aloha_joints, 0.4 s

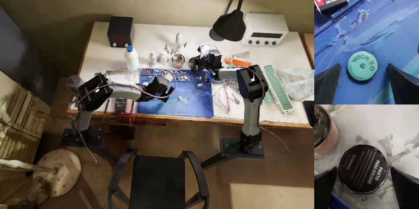R joints 22 129 75 27 -11 -5, 528 -187 20, 74 51 -43, 56 -83 0, 87. L joints -60 119 73 4 -19 -17, 295 10 22, 63 -44 -64, -57 -82 0, 75. Camera -238 25 984, 42 2 -91, 6 -100 1
[-1.050, 2.075, 1.266, 0.065, -0.328, -0.294, 0.86, 0.381, 2.249, 1.314, 0.477, -0.198, -0.094, 1.00]

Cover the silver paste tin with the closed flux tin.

[-1.049, 2.069, 1.261, 0.070, -0.334, -0.293, 0.86, 0.388, 2.247, 1.312, 0.480, -0.193, -0.093, 0.97]
